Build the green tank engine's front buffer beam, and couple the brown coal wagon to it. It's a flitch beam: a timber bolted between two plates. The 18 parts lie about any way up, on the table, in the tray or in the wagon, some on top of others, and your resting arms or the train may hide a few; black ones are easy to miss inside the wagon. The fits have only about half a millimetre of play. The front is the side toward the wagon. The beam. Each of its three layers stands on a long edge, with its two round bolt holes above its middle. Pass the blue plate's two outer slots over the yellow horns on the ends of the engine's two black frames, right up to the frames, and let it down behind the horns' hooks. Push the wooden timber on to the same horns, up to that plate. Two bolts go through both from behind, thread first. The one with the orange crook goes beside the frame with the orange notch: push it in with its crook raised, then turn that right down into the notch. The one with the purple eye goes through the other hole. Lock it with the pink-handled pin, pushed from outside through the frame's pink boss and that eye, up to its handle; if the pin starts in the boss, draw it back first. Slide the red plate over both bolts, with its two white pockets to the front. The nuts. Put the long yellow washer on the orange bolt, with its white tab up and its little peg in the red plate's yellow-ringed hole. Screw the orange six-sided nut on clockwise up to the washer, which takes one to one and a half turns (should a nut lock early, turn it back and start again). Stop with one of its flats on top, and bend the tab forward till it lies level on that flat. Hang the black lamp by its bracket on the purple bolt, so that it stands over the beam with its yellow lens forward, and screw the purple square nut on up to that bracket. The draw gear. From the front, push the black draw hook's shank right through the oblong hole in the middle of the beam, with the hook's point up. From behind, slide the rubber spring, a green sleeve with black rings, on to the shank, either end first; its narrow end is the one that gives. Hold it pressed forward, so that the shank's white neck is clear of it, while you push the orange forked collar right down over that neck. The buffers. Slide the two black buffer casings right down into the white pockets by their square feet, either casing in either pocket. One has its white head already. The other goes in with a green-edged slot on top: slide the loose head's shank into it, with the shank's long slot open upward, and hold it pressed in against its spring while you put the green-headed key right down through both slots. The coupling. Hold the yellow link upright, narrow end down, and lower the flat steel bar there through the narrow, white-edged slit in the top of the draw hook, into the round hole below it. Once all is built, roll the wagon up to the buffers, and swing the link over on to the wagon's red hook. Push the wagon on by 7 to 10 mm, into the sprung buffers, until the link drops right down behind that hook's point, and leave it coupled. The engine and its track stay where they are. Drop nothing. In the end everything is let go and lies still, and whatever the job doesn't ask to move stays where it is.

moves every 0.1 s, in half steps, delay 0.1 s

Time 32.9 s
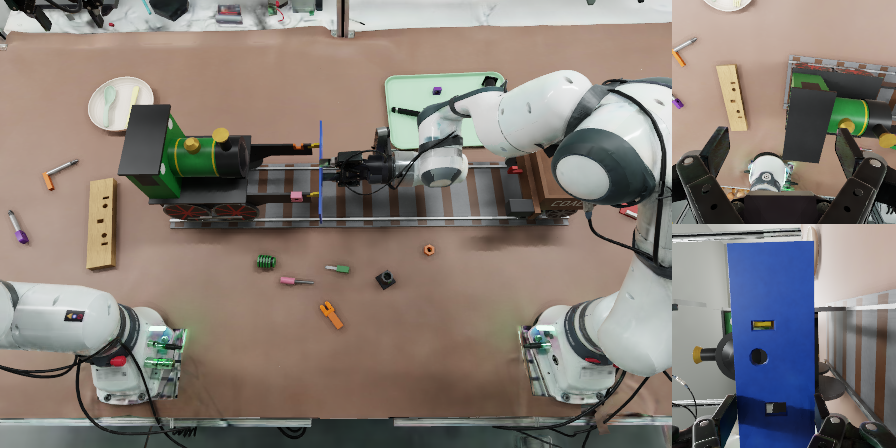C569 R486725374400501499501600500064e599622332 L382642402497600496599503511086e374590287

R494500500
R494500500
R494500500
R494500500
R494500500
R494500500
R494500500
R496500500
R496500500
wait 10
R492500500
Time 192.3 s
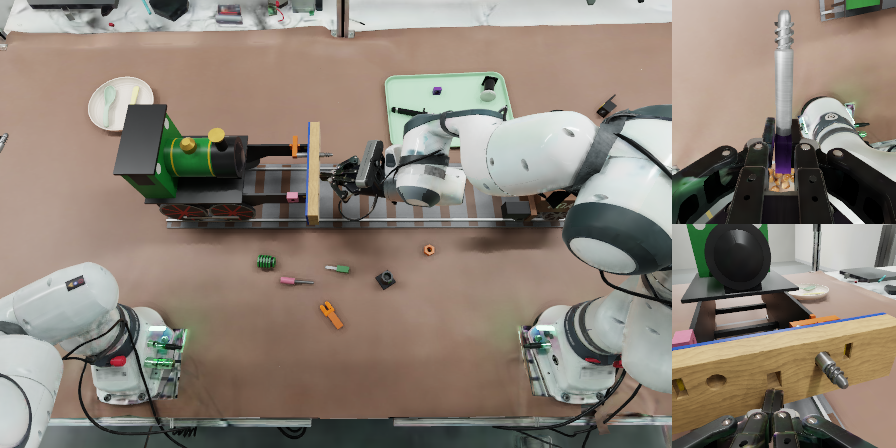C569 R489732374411538527529499596000e591611307 L349656335504600495597495478013e398606234

R486498496 L650466497504552504490
R486498496 L650476499504552504490
R486498496 L650484499504550504490
R486498496 L648494501504550504490
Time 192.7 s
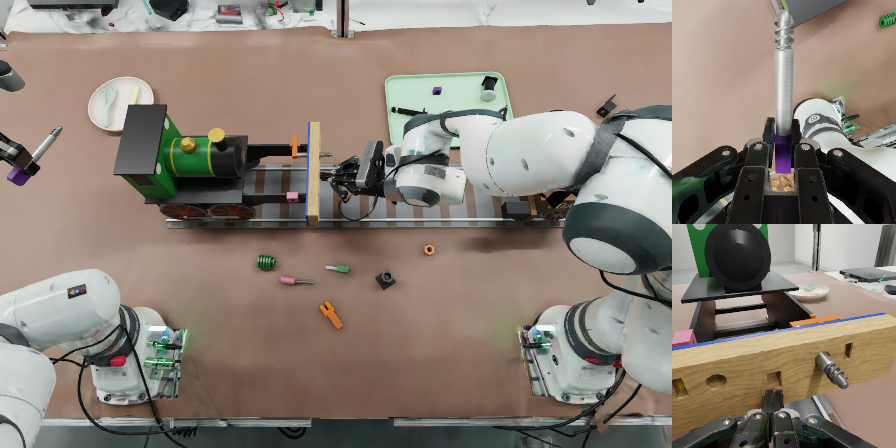C569 R489732374411538527529499596000e591611307 L368653337503600496590495457013e395610228

R486498496 L646502501504552502490
R486498496 L642512507504552502490
R486498496 L640520513506552504490
R486498496 L636534521506552504490
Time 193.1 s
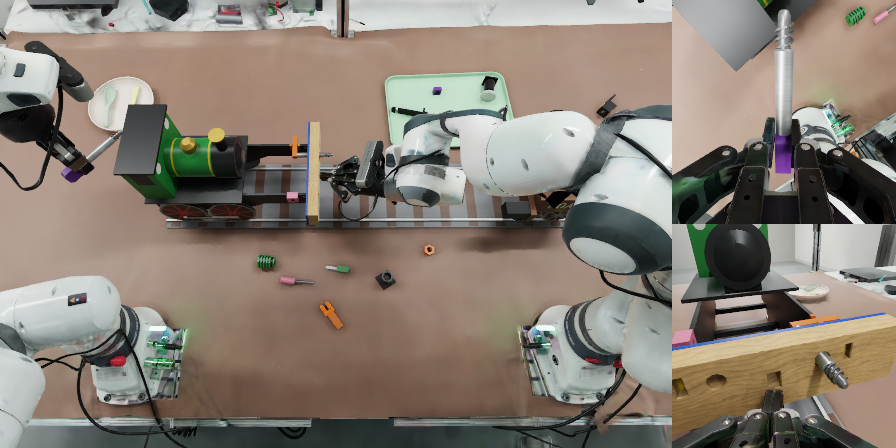C569 R489732374411538527529499596000e591611307 L394654338503600497575496434013e390610225

R486498496 L634546527504552504490
R486498496 L630560531502552502490
R486496496 L626572533502552502490
R486498496 L620582533500552502490
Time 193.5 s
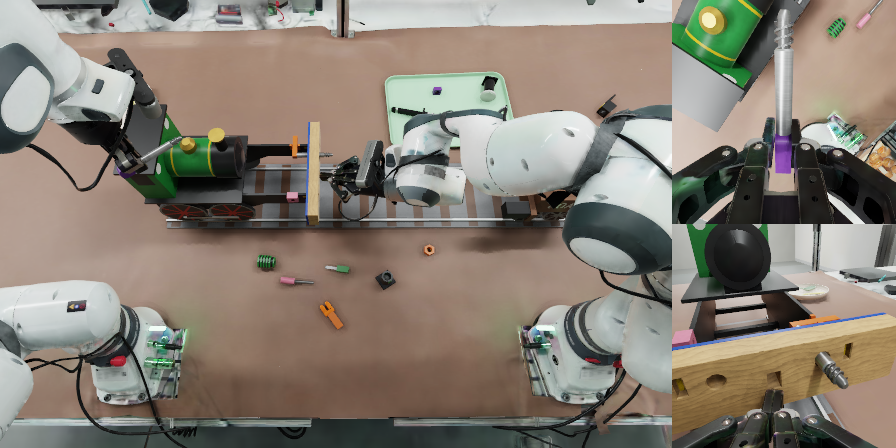C569 R489732374411538527529499596000e591611307 L415660342502600500556499417013e387608227

R486498496 L614590533500554502490
R486498496 L608598533500552502490
R486498496 L602604535500552500490
R486498496 L594612535500548500490
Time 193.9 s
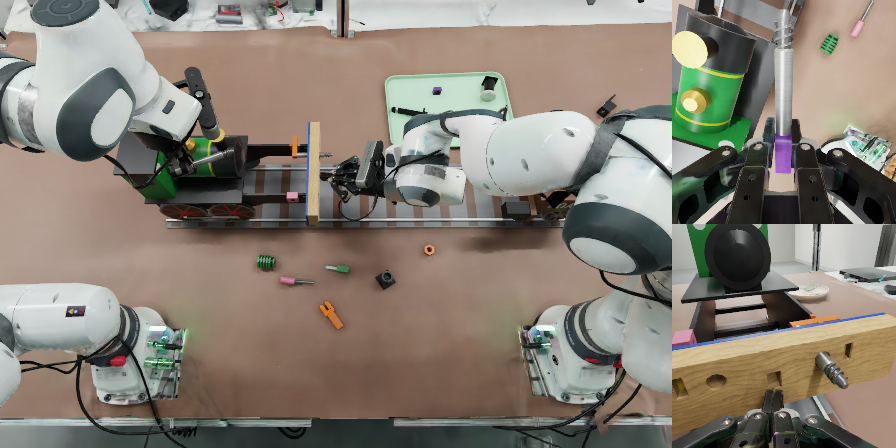C569 R489732374411538527529499596000e591611307 L432673347501600501534501406013e385602236

R486498496 L588618535500546500490
R486498496 L576626535498540500490
R486498496 L568630537498536500490
R486498496 L554630536498528502490
